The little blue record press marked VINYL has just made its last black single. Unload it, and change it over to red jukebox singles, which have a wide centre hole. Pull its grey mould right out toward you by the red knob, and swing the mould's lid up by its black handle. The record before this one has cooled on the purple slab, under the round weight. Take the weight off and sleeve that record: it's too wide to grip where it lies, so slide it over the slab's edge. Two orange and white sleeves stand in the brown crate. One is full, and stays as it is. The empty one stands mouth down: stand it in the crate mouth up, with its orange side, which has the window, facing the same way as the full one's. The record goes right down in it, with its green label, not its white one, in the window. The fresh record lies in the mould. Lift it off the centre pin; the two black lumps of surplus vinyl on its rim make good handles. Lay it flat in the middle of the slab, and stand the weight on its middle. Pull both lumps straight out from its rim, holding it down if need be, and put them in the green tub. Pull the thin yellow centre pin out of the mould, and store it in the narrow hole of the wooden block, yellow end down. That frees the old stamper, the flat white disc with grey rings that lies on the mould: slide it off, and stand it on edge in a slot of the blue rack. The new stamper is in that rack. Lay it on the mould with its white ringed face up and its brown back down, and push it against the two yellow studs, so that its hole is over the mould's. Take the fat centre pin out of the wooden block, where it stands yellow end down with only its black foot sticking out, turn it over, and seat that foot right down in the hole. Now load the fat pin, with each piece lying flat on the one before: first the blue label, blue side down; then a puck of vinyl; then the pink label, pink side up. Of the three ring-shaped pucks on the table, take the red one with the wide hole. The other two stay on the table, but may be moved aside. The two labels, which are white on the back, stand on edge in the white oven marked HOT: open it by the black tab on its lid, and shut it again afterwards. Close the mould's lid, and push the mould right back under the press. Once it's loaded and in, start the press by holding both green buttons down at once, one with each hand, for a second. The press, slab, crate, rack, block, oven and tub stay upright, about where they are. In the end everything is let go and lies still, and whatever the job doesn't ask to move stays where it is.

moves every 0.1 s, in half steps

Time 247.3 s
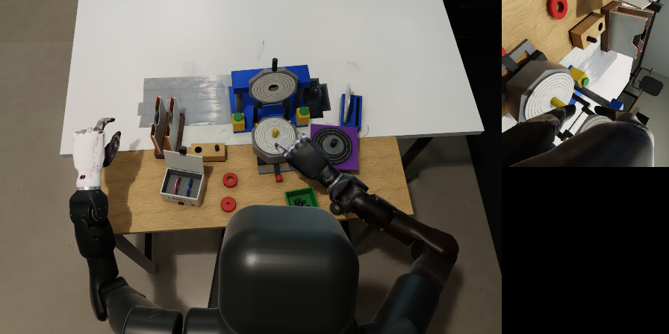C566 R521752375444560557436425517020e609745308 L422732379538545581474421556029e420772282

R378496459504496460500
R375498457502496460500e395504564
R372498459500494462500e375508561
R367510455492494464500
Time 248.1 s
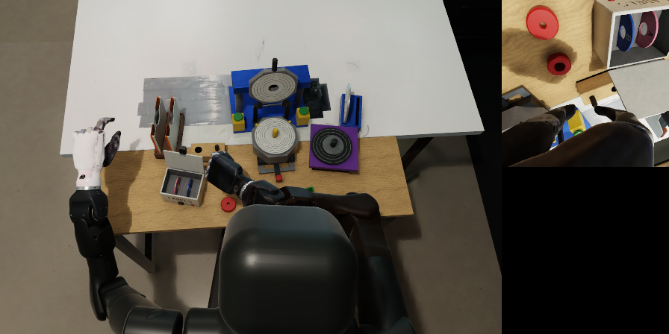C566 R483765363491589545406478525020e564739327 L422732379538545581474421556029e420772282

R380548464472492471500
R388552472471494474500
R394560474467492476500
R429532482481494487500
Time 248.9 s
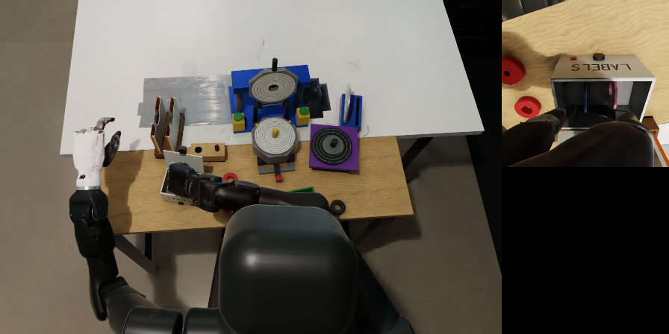C566 R463777358507597525403502523020e537733325 L422732379538545581474421556029e420772282

hold
hold
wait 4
R500512504
R500524508
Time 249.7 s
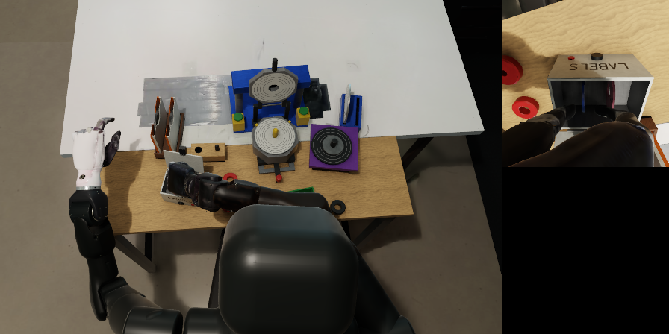C566 R462777358506597524403501523020e537733324 L422732379538545581474421556029e420772282

R503532510
R505536510
R504524506e502498502
R504512502e502494504
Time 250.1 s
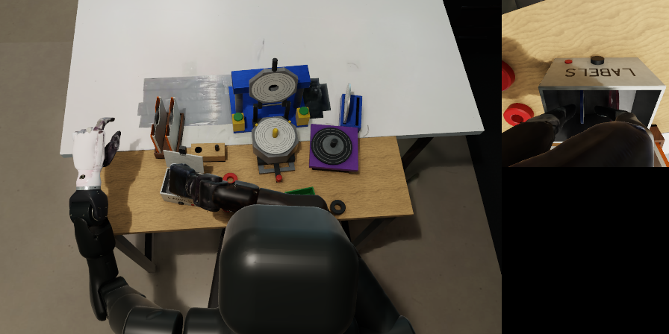C566 R462782359507597524403501523020e537735324 L422732379538545581474421556029e420772282

R504502504
R502498506
R502498506
R502498504
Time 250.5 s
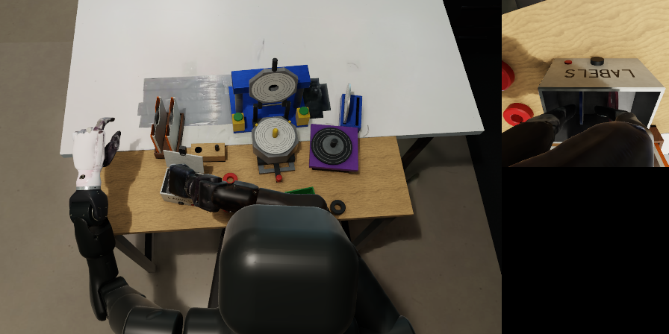C566 R462782359507597524402501522020e537734324 L422732379538545581474421556029e420772282

R502500504
hold
hold
R502500502500500500483
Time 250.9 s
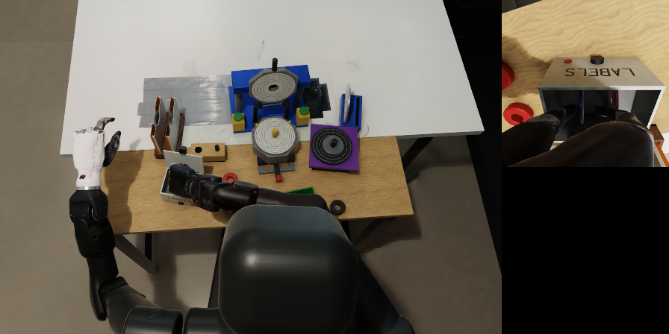C566 R462782359507597524403501522011e537734324 L422732379538545581474421556029e420772282

R502500500500500500483
hold
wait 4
R500488500
R500474500
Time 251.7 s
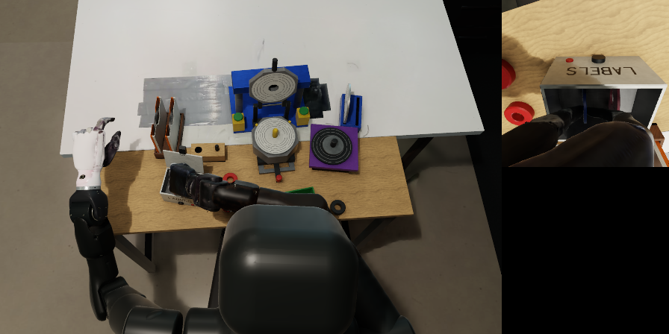C566 R462781359507597524403501522003e537733325 L422732379538545581474421556029e420772282

R500460502
R500450504
R500438504
R498432502e503446520
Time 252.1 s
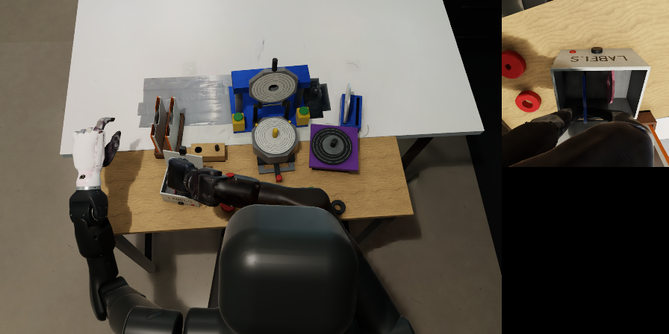C566 R462772359507597523403501523003e537728327 L422732379538545581474421556029e420772282

R498428502e501438520
R501422510506500500500
R501448510
R498476506
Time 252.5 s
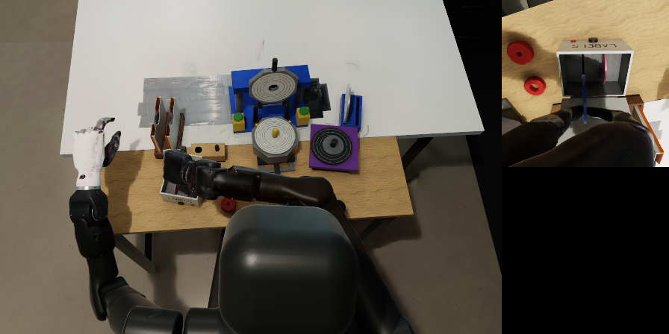C566 R462761360506597525403500523003e537720329 L422732379538545581474421556029e420772282

R500496500
hold
hold
R515482479495502522500
R530464458492506544500
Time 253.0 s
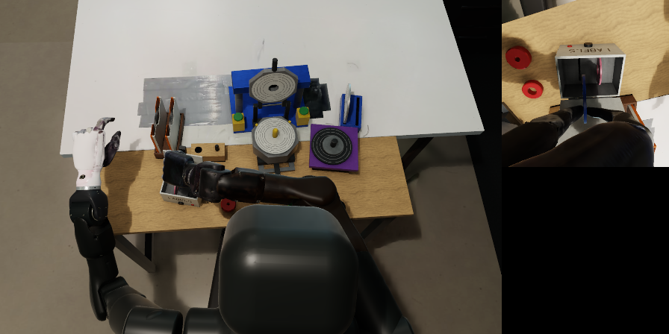C566 R461757356496597524403490523002e542723330 L422732379538545581474421556029e420772282

R557466471493510554500
R572476490495512554500
R587484511499516554500
R595490525501518552500
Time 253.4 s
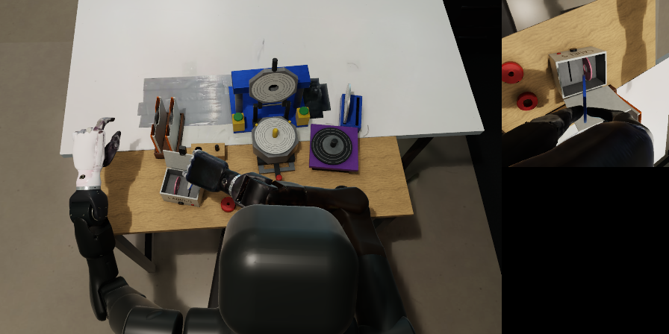C566 R471749354460588525416454529002e563738327 L422732379538545581474421556029e420772282

R608502542505522550500e608622424
R619510556506524546500e597622407
R619532554504522540500
R617540558508522534500
